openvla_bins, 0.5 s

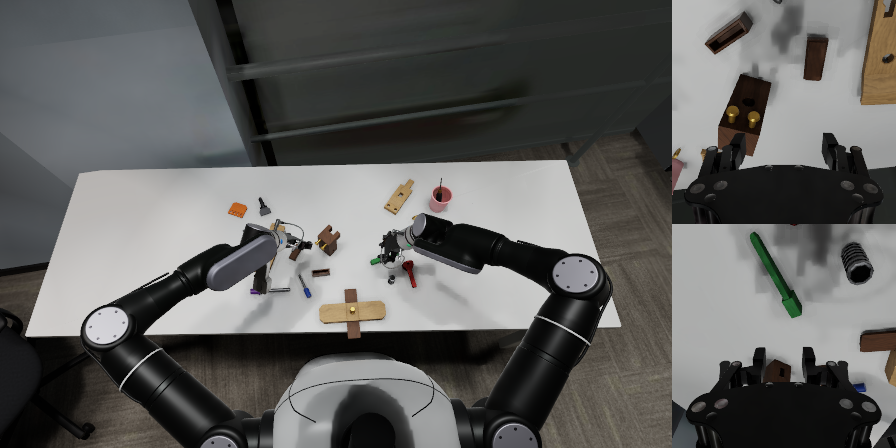R 139 79 1123, -35 28 89, -16 92 -35, 30. L -112 48 1101, 30 2 95, -89 -34 29, 63. Camera 1159, -2 -43 -90

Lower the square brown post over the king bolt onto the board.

133 135 138 121 138 67 113 172 128 152 143 140 179 244
